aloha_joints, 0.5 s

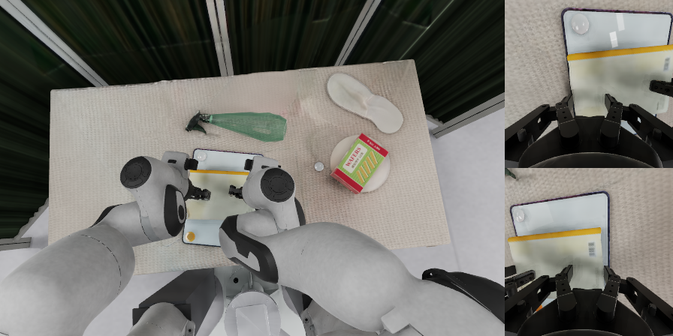R joints -3 8 34 -157 21 170 -21, 359 -32 49, 3 19 -98, -25 -95 -19, 56. L joints 9 8 -24 -155 -24 159 -23, 377 128 43, -7 -18 -98, -24 -95 20, 57. Camera 278 -36 985, 17 -2 -98, -9 -100 0
[0.151, 0.131, -0.416, -2.701, -0.418, 2.772, -0.407, 0.67, -0.058, 0.144, 0.592, -2.736, 0.372, 2.970, -0.370, 0.66]

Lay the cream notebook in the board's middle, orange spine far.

[0.140, 0.214, -0.419, -2.663, -0.414, 2.840, -0.413, 0.66, -0.038, 0.225, 0.581, -2.737, 0.355, 3.059, -0.370, 0.66]
